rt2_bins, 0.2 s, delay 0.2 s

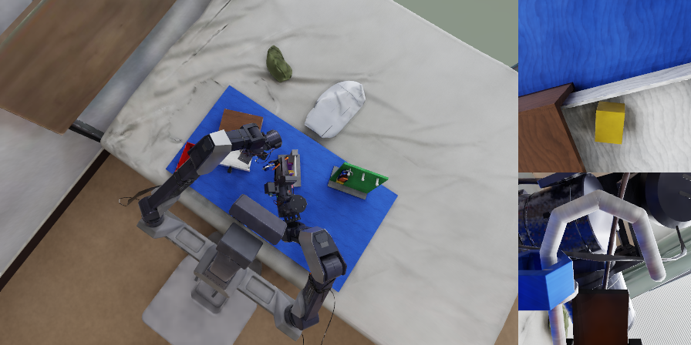R 397 30 286, 77 63 -10, 34 -26 90, 37. L 398 188 130, 5 31 -95, -99 -9 -8, 31. Camera 208 -14 1204, 13 9 -99, 55 -83 -1

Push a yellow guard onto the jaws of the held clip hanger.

0 128 117 131 165 160 120 255 128 128 129 127 128 129 172
